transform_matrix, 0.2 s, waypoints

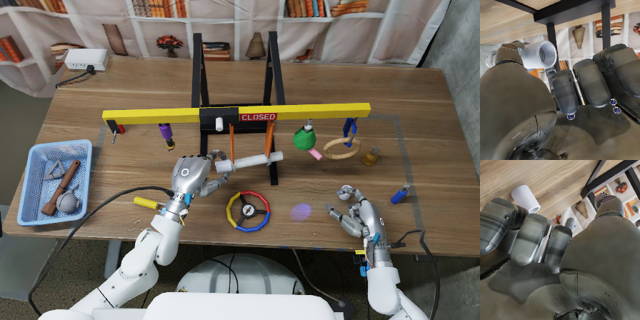R 399 -264 93, 57 64 -51, -76 65 -3, 41, tips -58 -135 237, -56 -184 236, -27 -142 137, -6 -144 132, 16 -145 128. L 472 50 150, 51 -53 -68, 85 21 48, 31, tips -49 149 227, -48 191 228, -21 153 128, -1 156 123, 20 157 118. Camera 0 -1 1015, 50 1 -87, 2 -100 0
right matrix: -0.310 -0.759 0.573 0.399 -0.403 0.651 0.644 -0.264 -0.861 -0.031 -0.507 0.093; gripper: 0.041; thumb: -0.058 -0.135 0.237; index: -0.056 -0.184 0.236; middle: -0.027 -0.142 0.137; ring: -0.006 -0.144 0.132; little: 0.016 -0.145 0.128
left matrix: 0.107 0.852 0.512 0.472 0.822 0.214 -0.528 0.050 -0.559 0.477 -0.678 0.150; gripper: 0.031; thumb: -0.049 0.149 0.227; index: -0.048 0.191 0.228; middle: -0.021 0.153 0.128; ring: -0.001 0.156 0.123; little: 0.020 0.157 0.118

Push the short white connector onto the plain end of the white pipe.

right matrix: -0.357 -0.767 0.534 0.404 -0.463 0.641 0.612 -0.293 -0.812 -0.029 -0.584 0.082; gripper: 0.044
left matrix: 0.196 0.865 0.462 0.487 0.811 0.122 -0.572 0.055 -0.551 0.487 -0.678 0.149; gripper: 0.013; thumb: -0.049 0.148 0.227; index: -0.048 0.190 0.227; middle: -0.021 0.153 0.127
